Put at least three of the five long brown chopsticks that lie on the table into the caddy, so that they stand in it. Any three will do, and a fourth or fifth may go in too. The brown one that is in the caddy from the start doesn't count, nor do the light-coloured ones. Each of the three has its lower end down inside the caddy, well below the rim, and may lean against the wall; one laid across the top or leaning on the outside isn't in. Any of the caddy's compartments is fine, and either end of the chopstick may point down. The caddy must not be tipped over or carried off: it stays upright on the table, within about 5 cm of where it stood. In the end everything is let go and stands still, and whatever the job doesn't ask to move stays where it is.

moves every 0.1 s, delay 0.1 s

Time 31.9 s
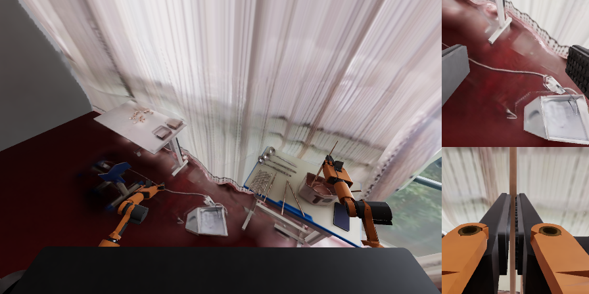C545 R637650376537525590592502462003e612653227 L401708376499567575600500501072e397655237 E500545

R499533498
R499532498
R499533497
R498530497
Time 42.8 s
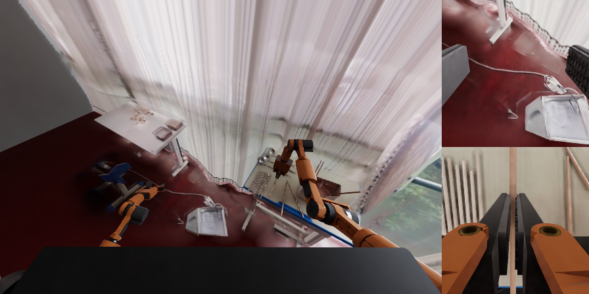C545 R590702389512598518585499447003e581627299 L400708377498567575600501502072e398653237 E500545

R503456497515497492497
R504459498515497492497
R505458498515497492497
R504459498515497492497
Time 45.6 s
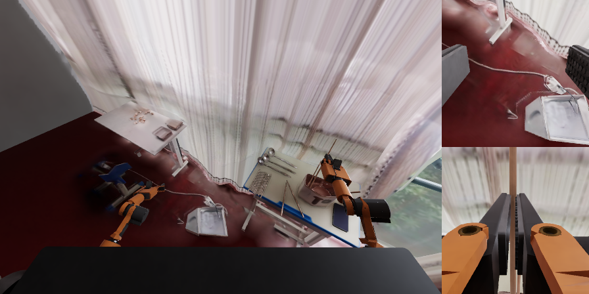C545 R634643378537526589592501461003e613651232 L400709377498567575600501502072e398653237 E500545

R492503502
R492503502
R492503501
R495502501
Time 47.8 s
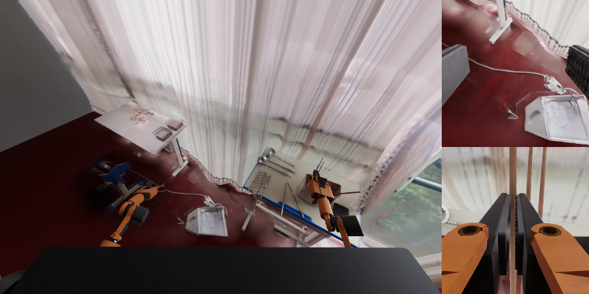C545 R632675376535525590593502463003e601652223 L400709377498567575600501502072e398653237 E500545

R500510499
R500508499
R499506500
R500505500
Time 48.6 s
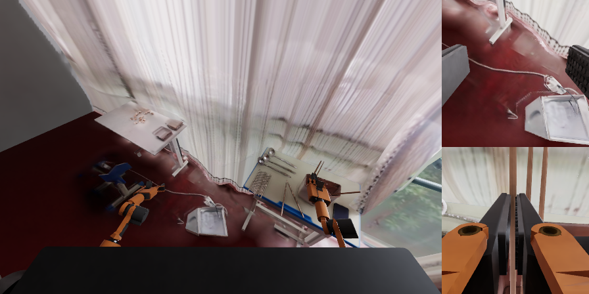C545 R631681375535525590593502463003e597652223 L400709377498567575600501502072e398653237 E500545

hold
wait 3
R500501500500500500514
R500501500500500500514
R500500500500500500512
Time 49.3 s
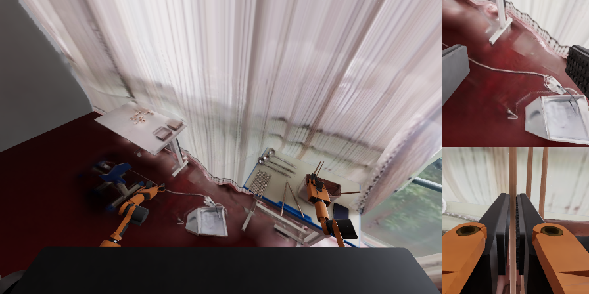C545 R631682375536525590593502463008e597652223 L400709377498567575600501502072e398653237 E500545

hold
hold
hold
hold
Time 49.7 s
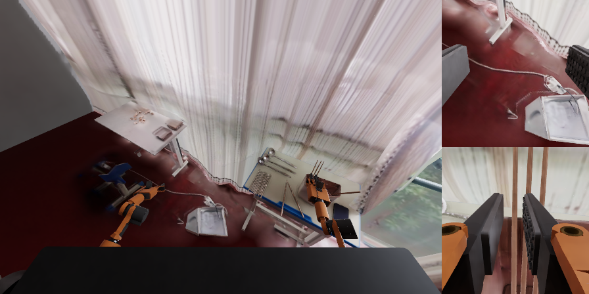C545 R631682375535525590593502463015e597652222 L400709377498567575600501502072e398653237 E500545

R496496490499500500506
R492492480497500501506
R489486472495500502513
R488481467494499502511
R487477467493499503517
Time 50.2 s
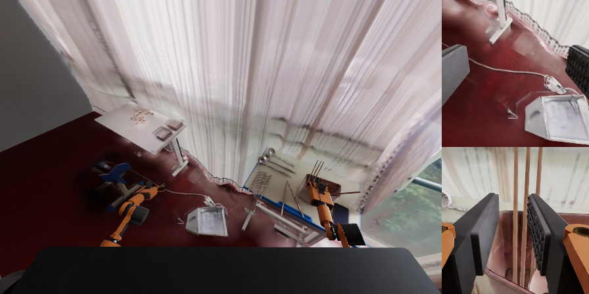C545 R628677366535530589593502463024e600651215 L400709377498567575600501502072e398653237 E500545

R488476467493500503513
R493487481496500502508
R498498496
hold
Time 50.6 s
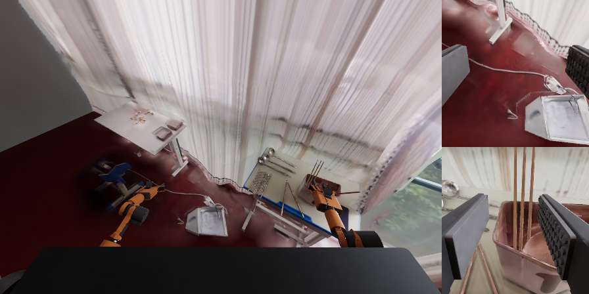C545 R624670355533538586593503463038e605648207 L400708377498567575600501502072e398653237 E500545

hold
hold
hold
hold
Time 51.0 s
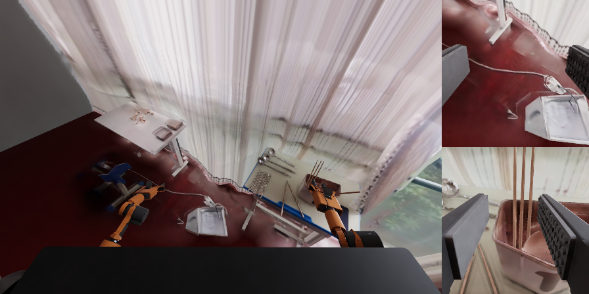C545 R624670355533538586593502463038e605648207 L400708377498567575600501502072e398653237 E500545

hold
hold
hold
hold
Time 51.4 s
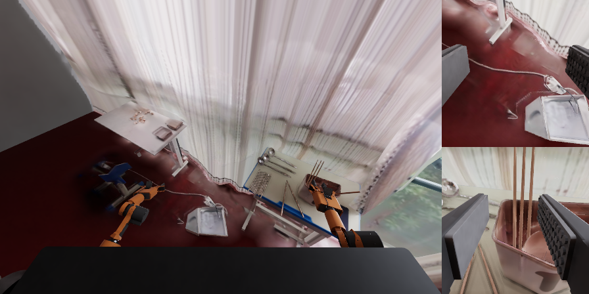C545 R624670355533538586593502463038e605648207 L400708377498567575600501502072e398653237 E500545

hold
hold
hold
hold
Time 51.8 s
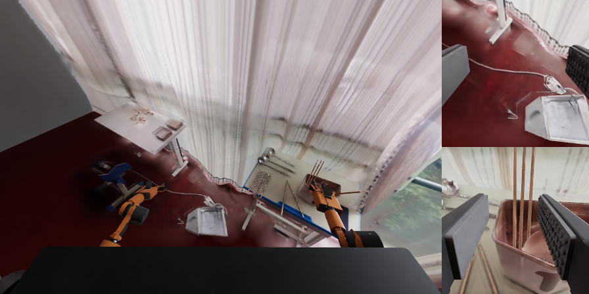C545 R624670355533538586593502463038e605648207 L400708377498567575600501502072e398653237 E500545

done
